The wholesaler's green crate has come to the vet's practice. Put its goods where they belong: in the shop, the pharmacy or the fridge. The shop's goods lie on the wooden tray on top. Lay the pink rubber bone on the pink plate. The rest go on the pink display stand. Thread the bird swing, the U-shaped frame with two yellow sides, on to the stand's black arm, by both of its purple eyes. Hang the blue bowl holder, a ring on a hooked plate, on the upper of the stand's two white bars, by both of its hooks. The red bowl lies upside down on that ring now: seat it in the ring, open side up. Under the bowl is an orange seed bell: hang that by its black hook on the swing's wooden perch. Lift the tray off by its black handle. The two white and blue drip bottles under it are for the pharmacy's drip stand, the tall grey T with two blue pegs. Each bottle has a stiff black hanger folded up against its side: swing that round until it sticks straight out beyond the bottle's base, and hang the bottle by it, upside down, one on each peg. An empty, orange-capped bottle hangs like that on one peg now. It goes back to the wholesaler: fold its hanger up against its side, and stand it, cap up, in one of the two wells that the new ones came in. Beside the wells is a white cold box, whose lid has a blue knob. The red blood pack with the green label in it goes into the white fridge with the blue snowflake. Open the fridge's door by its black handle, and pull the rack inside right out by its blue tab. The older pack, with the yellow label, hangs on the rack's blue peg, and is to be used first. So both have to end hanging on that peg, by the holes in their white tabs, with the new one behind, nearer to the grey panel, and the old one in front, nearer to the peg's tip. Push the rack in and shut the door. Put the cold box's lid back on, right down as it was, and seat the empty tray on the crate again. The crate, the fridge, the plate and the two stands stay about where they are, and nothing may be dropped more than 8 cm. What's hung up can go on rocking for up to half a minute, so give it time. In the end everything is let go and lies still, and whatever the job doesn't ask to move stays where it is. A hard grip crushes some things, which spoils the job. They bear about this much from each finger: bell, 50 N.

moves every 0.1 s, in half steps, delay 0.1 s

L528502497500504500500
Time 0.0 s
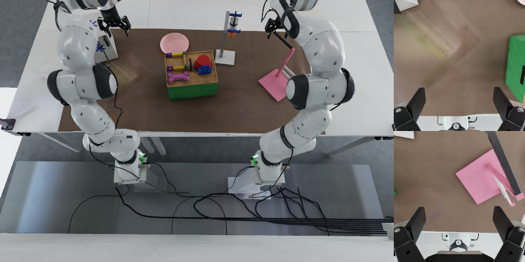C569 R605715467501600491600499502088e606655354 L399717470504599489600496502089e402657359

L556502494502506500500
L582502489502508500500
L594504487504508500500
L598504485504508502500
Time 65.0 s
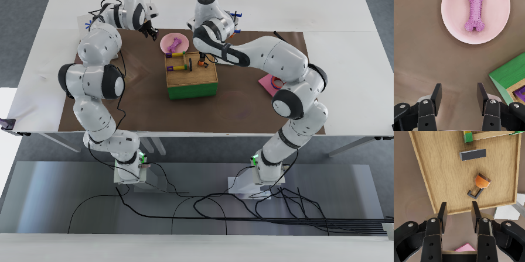C569 R506725445499600505503495600036e589658354 L433739491506598517590502456050e407658362

R395508522498486498500 L451458430488508500500
R395510522498486498500 L449456430488508500500
R395510520496486498500 L450456432488508500500
R397516520496486498500 L450456432488508500500
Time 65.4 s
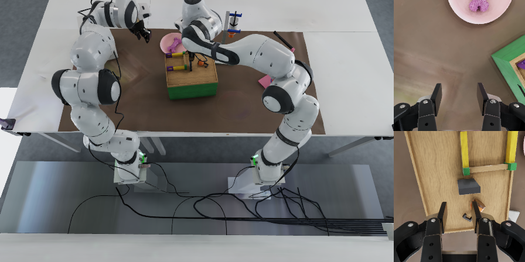C569 R490727447496600505496495600036e580663362 L424732480504599511590502456050e405655354

R399520520496486498500 L452456432488508500500
R425516517498490496500 L468468451492508500500
R438528514498490494500 L470470455492508500500
R450534512496492494500 L473474459492510500500
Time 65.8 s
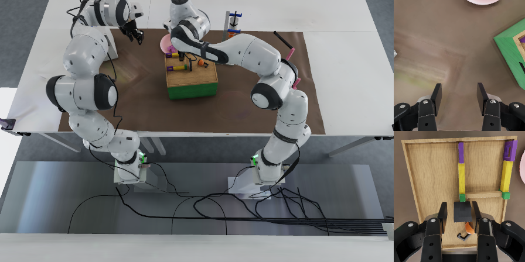C569 R478730449496600504491496599036e572670368 L417727472502600506590501457050e404654348

R454538508496492494500 L471476459492510502500
R466528505498494496500 L477480473494510502500
R476528505498494494500 L481480475496510500500
R486526500498494494500 L485482477496510500500
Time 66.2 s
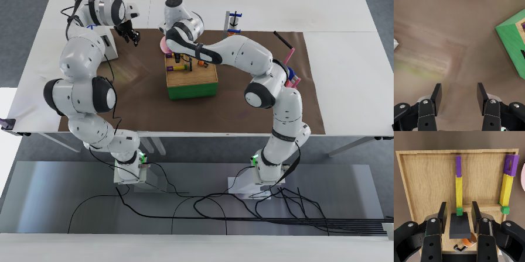C569 R474735450497600502490497599036e569674372 L413725468501600503590500457050e403653345

R490524500498496494500 L485482479496508500500
R492524498498496494500 L485482479496508500500
R492522498498496494500 L487482480496510500500
R492522498498496494500 L487484482496510500500
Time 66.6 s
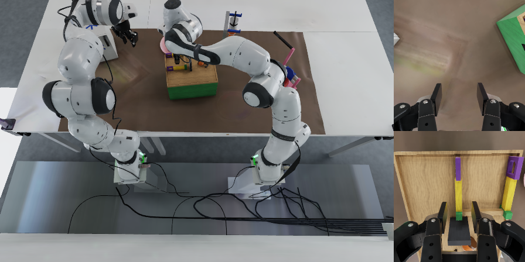C569 R474738451498600501489499599036e567676373 L411723465501600502590500457050e403653344

R492524498498496494500 L489484482496510500500
R492524498498496496500 L489484482498510500500
R492518498500496496500 L492486486498510500500
R492512498500496496500 L496488490498510500500
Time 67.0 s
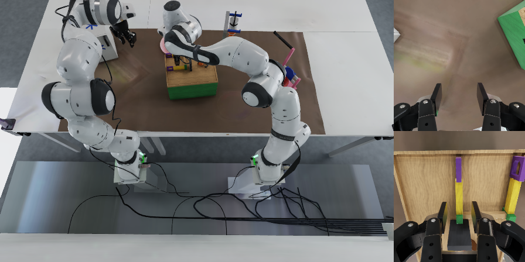C569 R474741450499600500489500599036e567677373 L409722463500600501590500457050e403653343

R492508498 L498490492498510498500
R490506498 L500492496498510498500
R490506498 L500492496498510498500
R490506498 L500492496498508498500
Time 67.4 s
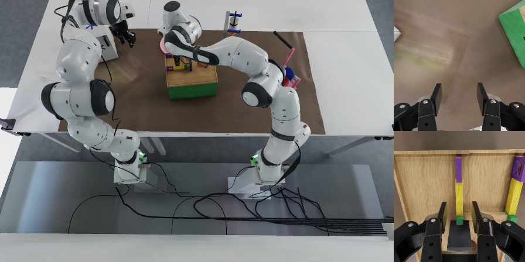C569 R474741450499600500489500599036e567677374 L409722463500600500590501456050e403653342

R492506498 L502492498500506498500
R494504500 L502492500
L504492502
L504496502
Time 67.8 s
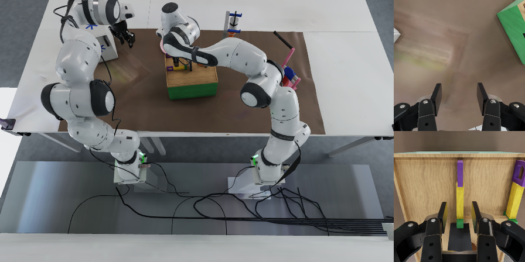C569 R472742450500600500488500599036e566678374 L408721462500600500589500453050e403653342

R502496502 L504498502
R504496502 L504498502
R504498500 L504500504
L504500504
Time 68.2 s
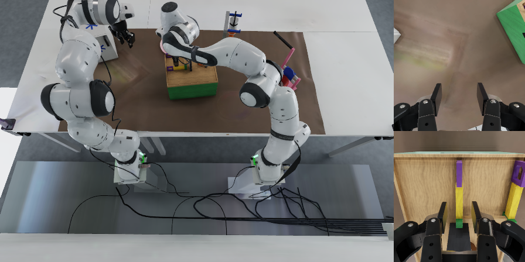C569 R472742450500600500488500599036e565679374 L408721462500600500588501453050e403653341

L504500504
L504500504
L504500502
hold
hold
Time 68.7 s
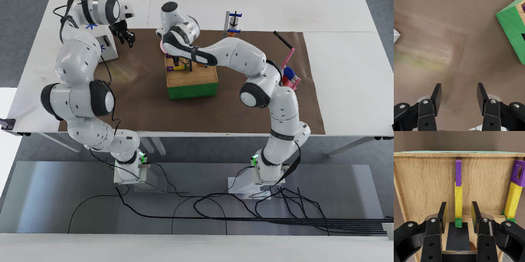C569 R472742451500600500488500599036e565679374 L409720462500600501588500453050e403653341

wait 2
R502520498
R502538498
R500556498
R498564500
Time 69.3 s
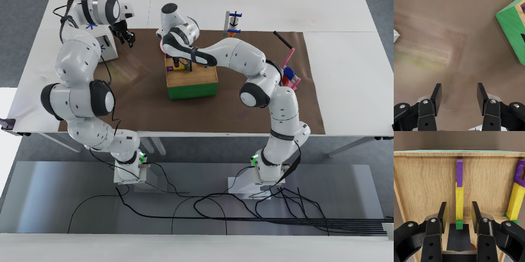C569 R473745450501600500487500599036e565679374 L409720462500600500588500453050e403653341

R498558500
R498548502
R498528502
R498514504
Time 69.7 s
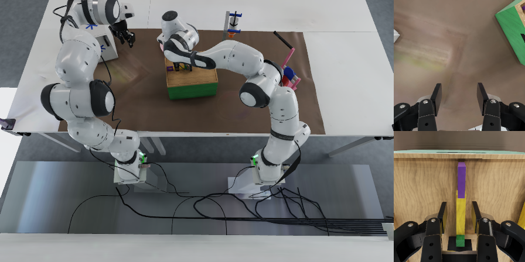C569 R473753450502600500487501599036e565679374 L409720462500600500588500453050e403653341

R498506504
R498502504
R498502504
hold
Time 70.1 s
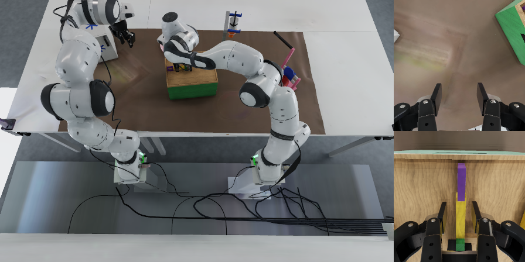C569 R472754450501600500487500599036e565679374 L409721462500600500588500453050e403653342

R500500502500502502464
R502500500500502502464
R500498498500500500465
R500498496498500500480
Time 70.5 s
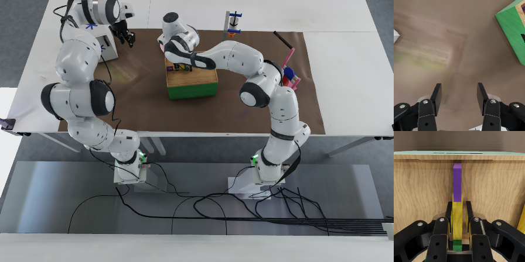C569 R472755451500600501487500599013e565679375 L409721462500600500588500453050e403653342

R500496494498500500487
R500496494498500500487
R500496496498500500487
R502498496
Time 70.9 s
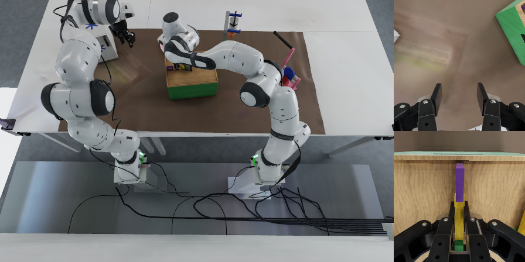C569 R472755451500600500487500599013e565679375 L409721462500600500588500453050e403653342

R502498498
R504498498
hold
R502468498
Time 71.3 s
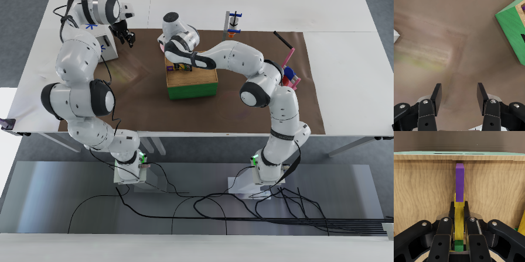C569 R473754450500600500487500599013e566678375 L409721462500600500588500453050e403653342

R500440498500500502490
R498416498
R500402496500502512490
R502400492501504518490
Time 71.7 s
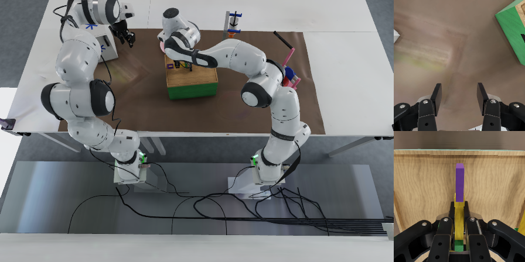C569 R474747450500600500487500599013e567677373 L409721462500600500588500453050e403653342

R504406488499504524490
R513410480497504528490
R521414477499504534490
R523430479499502532490
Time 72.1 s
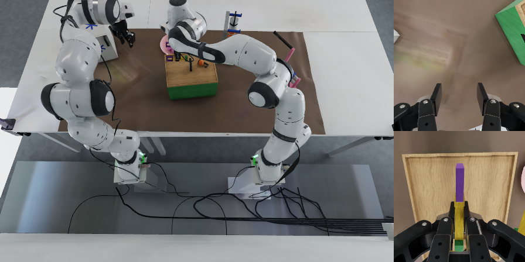C569 R474731449490599501491498600013e573671369 L409721462501600500588500453050e403653342

R539440479499502536490
R551446478499504542490
R567454482502504548490 L528502499500516502500
R583460483504506550490 L558504500500530502500
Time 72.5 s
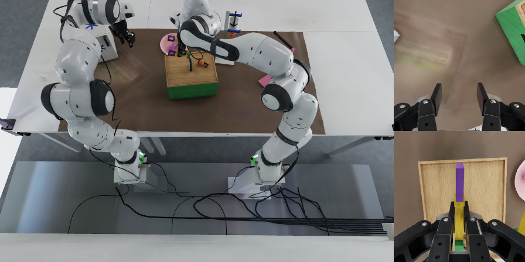C569 R478720446471596501493497600013e583662361 L409721462500600500588500453050e403653342

R598466485506508550490 L586506499498542502500
R602470484506510550490 L600506498498550502500
R604472488506510552490 L602508500498552504500
R604470490506512552490 L598508503500552504500
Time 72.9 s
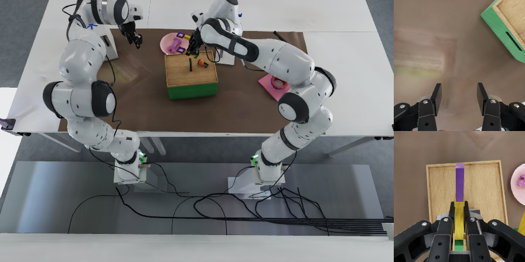C569 R490715444448586502497496600013e595655346 L421721461500600500578500438050e404653342

R602468494506512554490 L594508505500552504500
R600466494506512554490 L592508505500552504500
R598464497508512554490 L590506507500554504500
R598464497508512554490 L592508509500554506500
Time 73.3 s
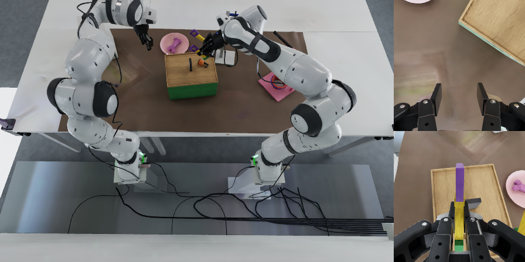C569 R504712442428569505503496600013e604652332 L436722460499600499560500420050e406653344

R596464497508512556490 L592508509500554506500
R596464495506512556490 L592508509500554506500
R596464491506510558490 L590508511502554508500
R596464491506510558490 L588506511502554508500
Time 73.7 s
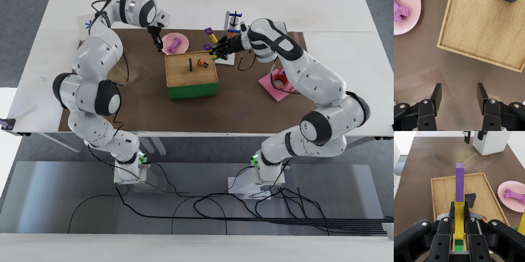C569 R519710441413549511510495599013e612653324 L451723460499600499538499408050e409654348

R594464491506510560490 L586506511502554508500
R596466493506512560490 L586506511502554510500
R596466495506512562490 L587506513502554510500
R598466497506514562490 L589506513502554510500
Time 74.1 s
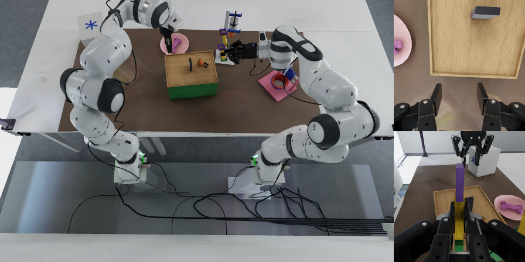C569 R534708439403520515515499599013e618654318 L468724459498600500511500401050e412656353

R574468501506512546490 L589506513502554510500
R548472508505510528490 L589506515504554508500
R522472511505508516490 L591506515504554508500
R510470514506506510490 L591506515504554508500
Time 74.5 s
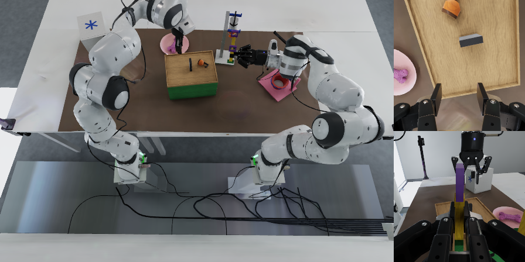C569 R542708437402504517517502598013e621655317 L480725459497600500488500401050e416658358

R511470516506506508490 L591506515504554508500
R511472516506506508490 L593506515504552508500
R510478514504506506490 L565506516504538508500
R508484512502504504490 L559508516504536508500
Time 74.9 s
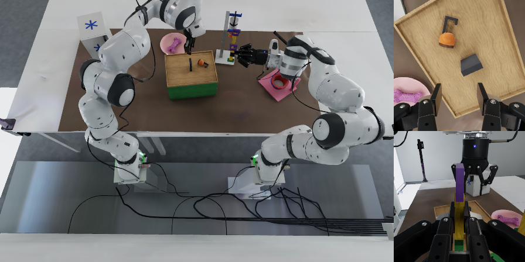C569 R542706438402502519519501598013e621655317 L494726458497600501465500406050e421661364

R506492510 L551510518504534508500
R502498506 L549508516504532506500
R500500504 L541506515504526506500
R498500504 L529512515504520506500
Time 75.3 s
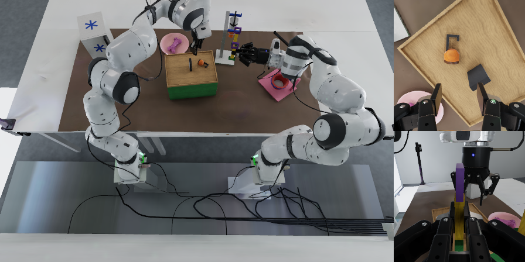C569 R544704438402500520520500598013e622655316 L502728459496600502452499412050e424664368

R496500502 L517518515504516506500
R496502502 L511520516504514506500
R498502502 L508520514506512504500
R498504504 L508518514506512504500
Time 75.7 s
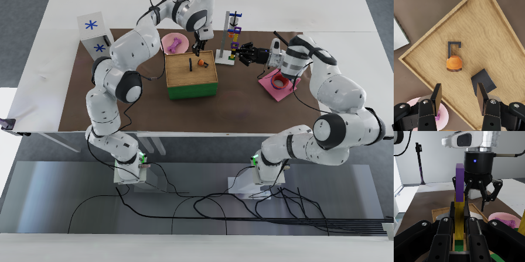C569 R543704438402500520520500598013e622655316 L505731459495600501447498415050e426666371

R500504504 L511516516508510504500
R500504504 L511518516508510504500
R500504504 L513518516508510504500
R500504504 L511514516508510502500
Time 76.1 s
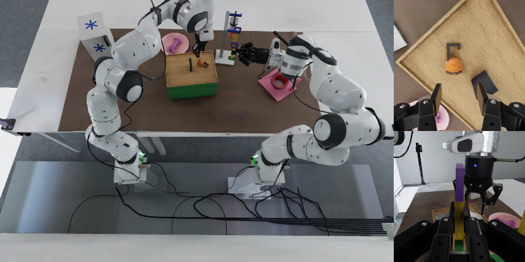C569 R543704438402500520520500598013e622655316 L505733459494600500446497416050e427666371

R498504502 L509508518510510502500
R498504502 L507504518510508502500
L505502516510508502500
L504502514510508502500
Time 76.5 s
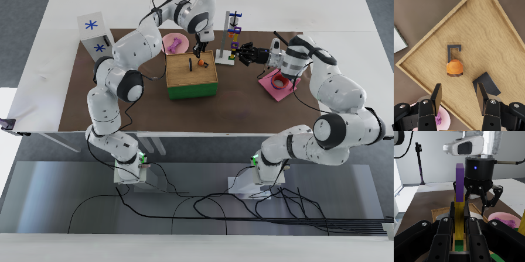C569 R543704439402500520520500598013e622655316 L506734459494600500445497417050e427667372

L504504510508506502500
L502504504
L500506500
L498504500
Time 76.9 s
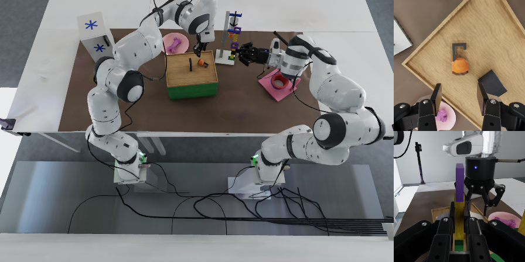C569 R543704439402500520520500598013e622655317 L507734461494600504442500418050e427667372

hold
hold
L496498500
L496498500
L496498500
L496498500
L496498500
L496498500
L496498500
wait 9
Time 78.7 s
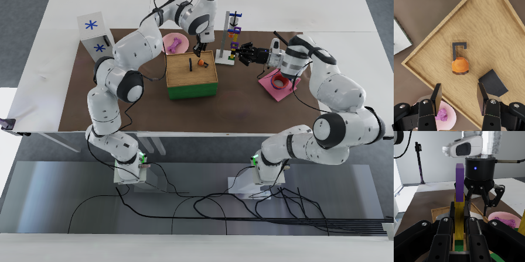C569 R543704439402500520520500598013e622655317 L506734461494600505442500418050e427667372

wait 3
L500522500
L498544502
L496562502
L496572502498498500500
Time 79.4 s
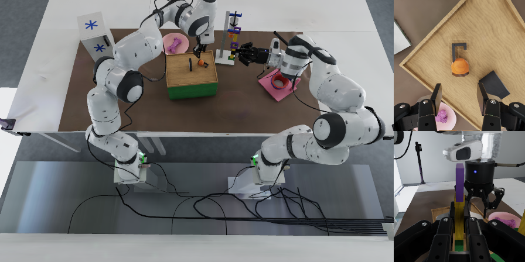C569 R543704439402500520520500598013e622655317 L506738461494600505442500418050e427667372

L496574500
L498572502
L500564502
L504554504
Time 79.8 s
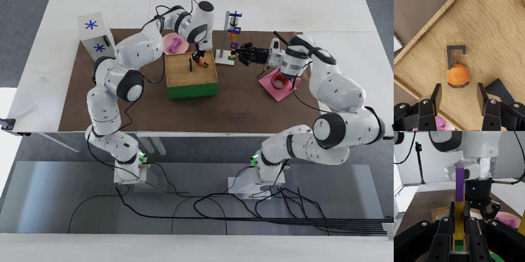C569 R543704439402500520520500598013e622655317 L505748461493600504442499418050e427667372

L506536506
L508520506
L510510508
L510506508
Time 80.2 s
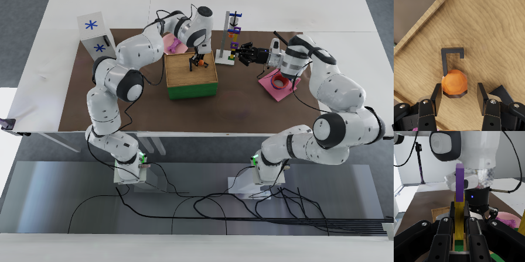C569 R543704439402500520520500598013e622655317 L504753461493600504442499419050e426667372

L510506508
L510506508
L510506508500496500460
L510506508500496500460
L510504506500496500460
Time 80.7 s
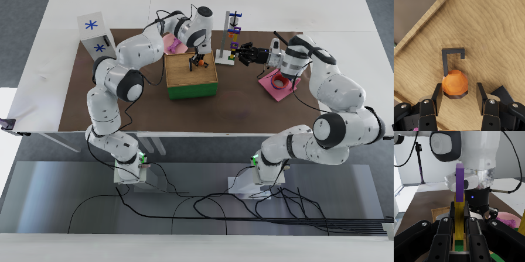C569 R543704439402500520520500598013e622655317 L504754461494600504442499418041e426667372

L510502506500498500468
L508502504500498500468
L508502502500500500468
L506502500
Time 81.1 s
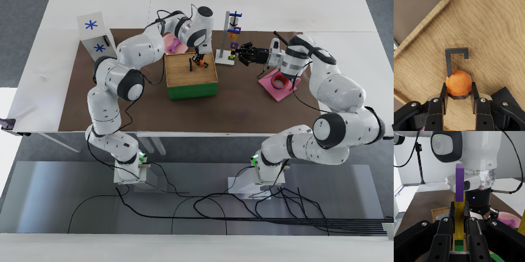C569 R543704439402500520520500598013e622655317 L505754462494600504443500418032e427667373

hold
hold
hold
L502458496
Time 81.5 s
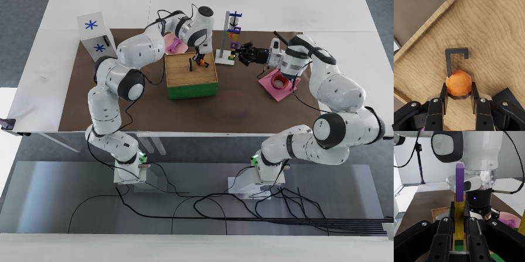C569 R543704439402500520520500598013e622655317 L505754462494600504443500418032e427668373

L504416496
L508386498508488498490
L512372498518478493490
L510388494526470489490
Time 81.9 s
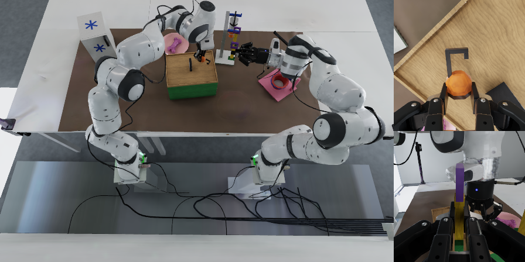C569 R543704439402500520520500598013e622655317 L508745463495600506446502416032e427667373

L504404486530464489490
L502418486534462487490
L497430484536462487490
L493444482535462485490
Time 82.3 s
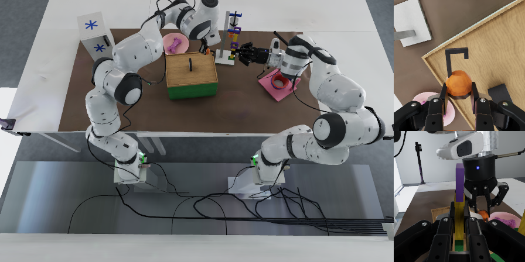C569 R543704439402500520520500598013e622655317 L514731464500598521466520408032e426664367

L489450480535462481490
L487458480535464477490
L485466479533464475490
L483472477533466473490
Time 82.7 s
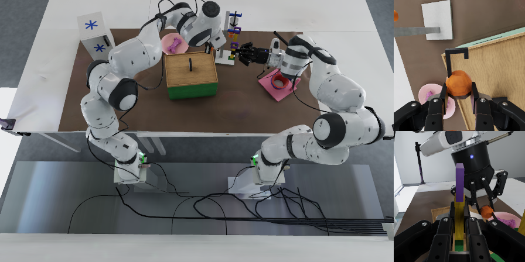C569 R543704439402500520520500598013e622655317 L518725463505593537487538408032e424660360

L483478475531466471490
L483480475531466471490
L483482475531468469490
L483480475531468469490
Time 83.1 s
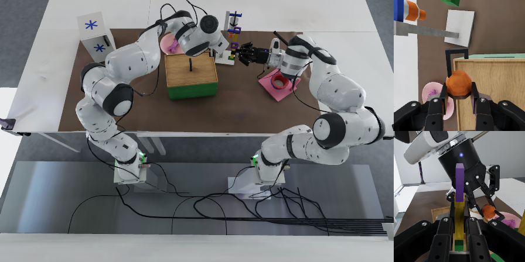C569 R543704439402500520520500598013e622655317 L521723462510586551508550414032e422658355

L483480473531468469490
L483480473531468469490
L485478473529468467490
L487478472529468467490
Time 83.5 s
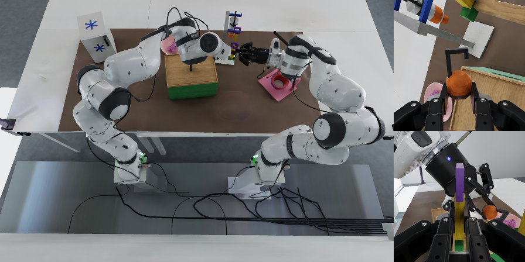C569 R543704439402500520520500598013e622655317 L524722461514574566531560426032e420656351

L487478472529470467490
L487480474529472465490
L487484474527474463490
L485488477527478461490
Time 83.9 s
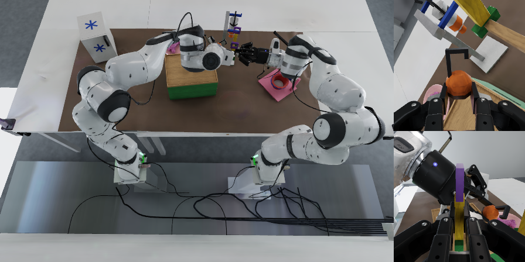C569 R543704439402500520520500598013e622655317 L528721460515561578553562442032e420656349

L483492477525480459490
L483496479524484457490
L481500479524488457490
L481502481522488455490
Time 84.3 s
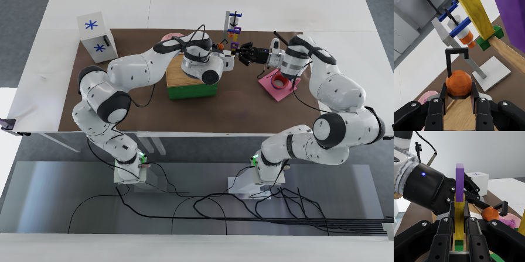C569 R543704439402500520520500598013e622655317 L531721458520543588574552458032e421656349

L481504481522488455490
L481502483522488457490
L483502483524488457490
L485504485524488457490
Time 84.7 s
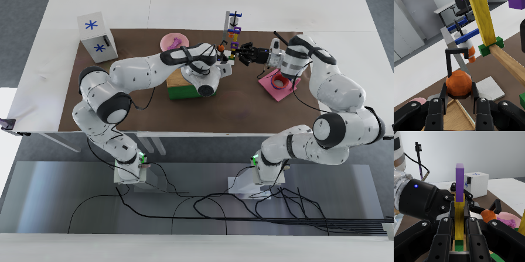C569 R543704439402500520520500598013e622655317 L532722457525530592586538465032e421656349

L488508486524486457490
L486506491519490471490
L486508493519490471490
L486504496519490469490
